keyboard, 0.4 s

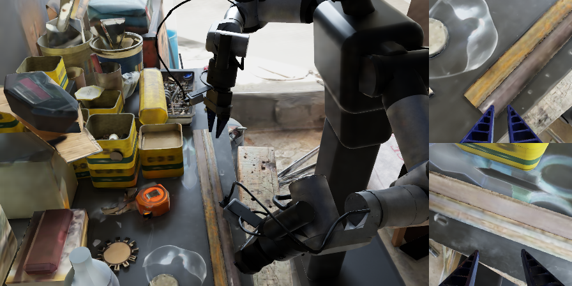R -4 710 1009, -19 95 -25, -44 15 88, 48. L 52 713 528, -45 82 35, 61 -1 79, 16. Camera 784, 0 60 80, 100 0 0

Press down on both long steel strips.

R> d1 r2 w80 i3 e23 l7 x12 L> a11 f18 w10 x1
